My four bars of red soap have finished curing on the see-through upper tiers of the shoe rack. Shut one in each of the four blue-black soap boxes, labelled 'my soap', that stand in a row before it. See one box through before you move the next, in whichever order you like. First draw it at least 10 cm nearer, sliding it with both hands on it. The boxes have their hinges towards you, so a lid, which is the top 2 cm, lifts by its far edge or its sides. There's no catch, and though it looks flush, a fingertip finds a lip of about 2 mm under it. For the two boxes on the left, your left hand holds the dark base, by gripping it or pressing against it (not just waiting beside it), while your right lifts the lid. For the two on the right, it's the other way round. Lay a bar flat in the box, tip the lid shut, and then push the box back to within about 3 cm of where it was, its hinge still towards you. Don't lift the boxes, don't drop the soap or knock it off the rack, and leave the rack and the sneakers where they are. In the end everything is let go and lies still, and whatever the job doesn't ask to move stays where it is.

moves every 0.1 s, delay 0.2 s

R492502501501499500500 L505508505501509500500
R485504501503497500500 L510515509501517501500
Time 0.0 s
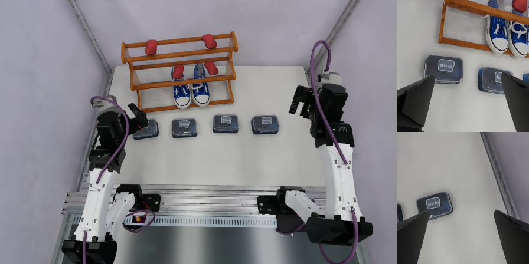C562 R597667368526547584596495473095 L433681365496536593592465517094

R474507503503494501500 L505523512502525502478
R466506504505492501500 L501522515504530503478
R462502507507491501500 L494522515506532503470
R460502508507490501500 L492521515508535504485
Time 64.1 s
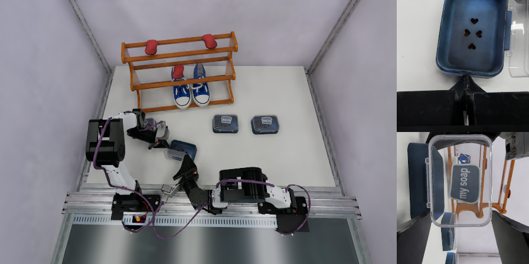C562 R481721335451503587501400504084 L463735355584553488487498401000

R503500501
R503500501
R503500501
R503500501
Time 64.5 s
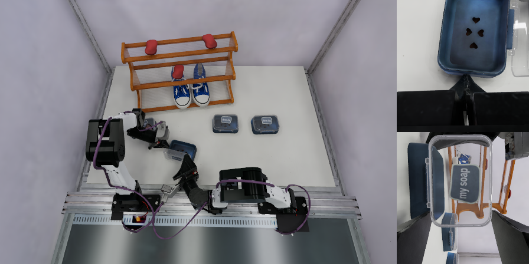C562 R481721335451503587501400504084 L463735356584554489487499401000

R502500496501502499514 L497493497500501500500
R502500491500503499511 L493486496500502501500
R513499482500505499510 L493476495499501501500
R525498477499507498500 L494466496
R539505478493507492500 L498466499
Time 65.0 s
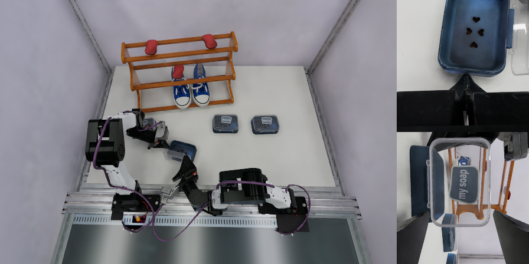C562 R480721331449503586501400504094 L461734355583554488487498401000

R549511481488507486500 L501468501501500499500
R556508491482507486500 L501479500
R560508498479506486500 L501486497
R556502510478506490500 L502489496
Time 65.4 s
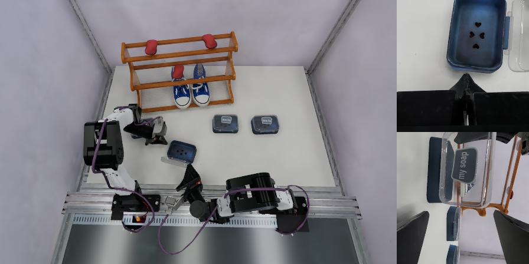C562 R487722322449515585495401514094 L461727357583555489487499401000

R548495519477506494500 L501490498
R534497518484506496500 L501490499
R525490524490506504500 L501490499
R516485525496504510500 L501490499
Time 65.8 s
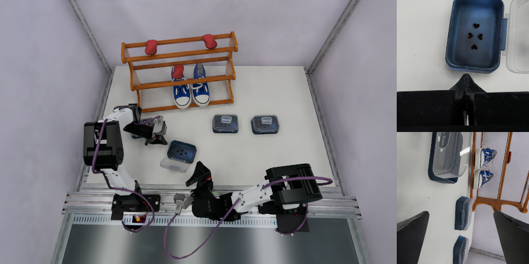C562 R497716324450532580496407536094 L461727356583554488487498401000

R513477531497504514500 L501492500
R513467538497506517500 L501496500
R511460540497507519500
R509462539497507519500
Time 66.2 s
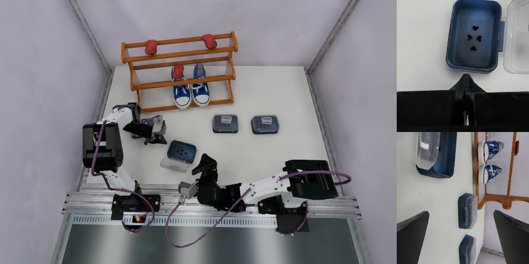C562 R500712331449532580508410542094 L461724356583554489487499401000

R509464538497506518500
R508464539496506519500
R509462540495507519500
R509460541495507519500
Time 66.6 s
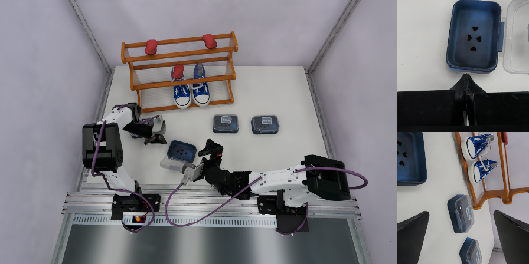C562 R503703342449528581524414545094 L461724356583554489487499401000

R511461541495506518500
R513466540495506516500
R514469539495506515500
R513468538495506515500
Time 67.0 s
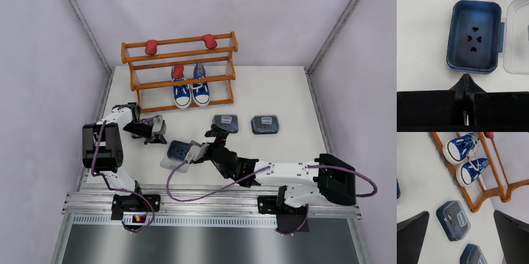C562 R505692354450523583543423547094 L461724356583554489487499401000

R512471538494506515500
R512473539494506515500
R512475539494506514500
R511478539493506514500
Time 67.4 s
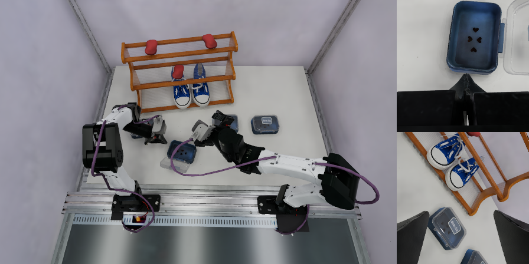C562 R508684366452520585556432547094 L461724356584554489487499401000

R511480540493506514500
R511481540492506514500
R513480540492507514500
R513477539493507514500
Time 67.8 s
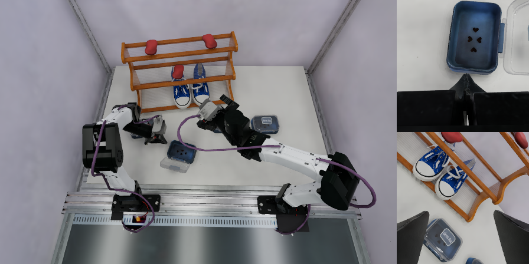C562 R511676378454517587568444547094 L461724356584554489487499401000

R513476539493507515500
R514478539493507515500
R515479540493507515500
R515480540492507514500
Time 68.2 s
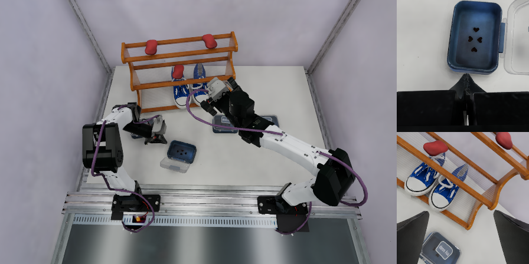C562 R514667389456515589578458546094 L461724356584554489487499401000

R514480540492507515481
R514480541492508515481
R512483542493508516484
R511486544493509516500
